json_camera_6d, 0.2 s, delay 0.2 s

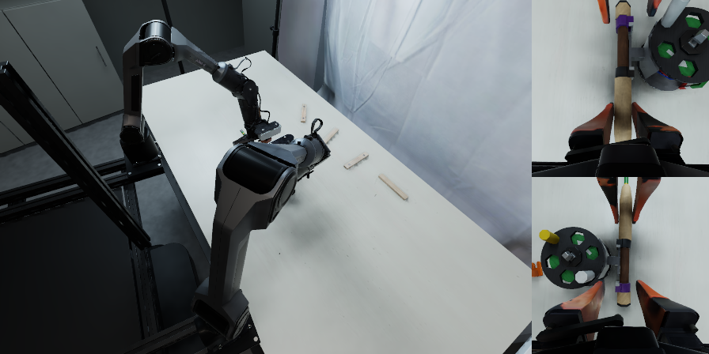R 55 2 781, -23 29 93, 85 -41 34, 48. L -14 -74 879, 21 83 51, -85 42 -32, 26. Camera 688, 1 -61 -79
{"right": {"position": [0.055, 0.002, 0.781], "rotation": [-0.478, -0.866, 0.148, 0.848, -0.410, 0.337], "gripper": 0.048}, "left": {"position": [-0.014, -0.074, 0.879], "rotation": [0.483, 0.365, -0.796, -0.850, 0.416, -0.324], "gripper": 0.026}}

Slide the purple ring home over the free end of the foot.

{"right": {"position": [0.058, 0.013, 0.793], "rotation": [-0.462, -0.875, 0.146, 0.859, -0.400, 0.321], "gripper": 0.049}, "left": {"position": [-0.014, -0.073, 0.878], "rotation": [0.474, 0.369, -0.799, -0.856, 0.407, -0.320], "gripper": 0.000}}
